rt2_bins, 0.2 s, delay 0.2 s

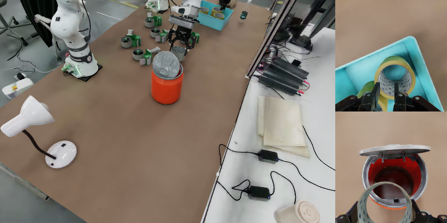R 567 -371 269, 1 -46 -89, -100 -2 0, 80. L 586 540 155, 1 0 -100, -46 -89 0, 28. Camera 850 -1141 863, -22 54 -81, 89 45 6

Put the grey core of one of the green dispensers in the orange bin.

0 128 128 128 128 128 128 88 129 133 129 128 128 128 174
